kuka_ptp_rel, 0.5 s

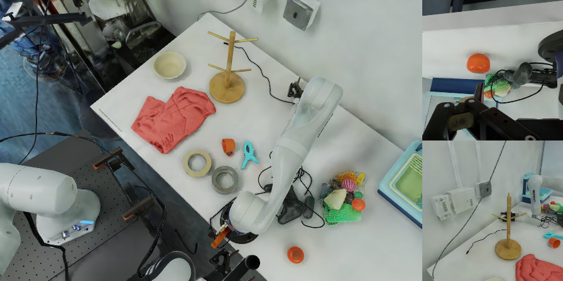R joints 45 -76 -117 -133 -4 183 -97, 368 -494 94, 85 -10 -51, 8 99 -7, 87. Camera 296 -400 1093, 22 30 -93, 81 -58 0

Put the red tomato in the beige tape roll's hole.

PTP_REL {A1 19.60, A2 3.08, A3 -4.90, A4 23.53, A5 1.48, A6 -16.15, A7 9.62}
GRIP(87.6)
